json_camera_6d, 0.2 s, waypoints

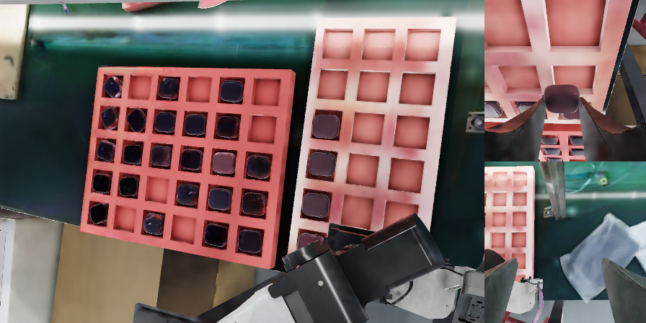R 236 81 347, 33 -78 52, 91 13 -39, 87. L 151 124 653, 45 3 89, -14 99 4, 34. Camera 723, -40 -5 -92
{"right": {"position": [0.236, 0.081, 0.347], "rotation": [-0.238, -0.607, -0.758, 0.912, 0.128, -0.389], "gripper": 0.087}, "left": {"position": [0.151, 0.124, 0.653], "rotation": [0.880, 0.140, -0.453, -0.136, 0.990, 0.041], "gripper": 0.034}}

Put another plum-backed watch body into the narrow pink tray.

{"right": {"position": [0.236, 0.081, 0.347], "rotation": [-0.239, -0.607, -0.758, 0.912, 0.128, -0.390], "gripper": 0.087}, "left": {"position": [0.155, 0.133, 0.653], "rotation": [0.880, 0.117, -0.460, -0.111, 0.993, 0.040], "gripper": 0.023}}
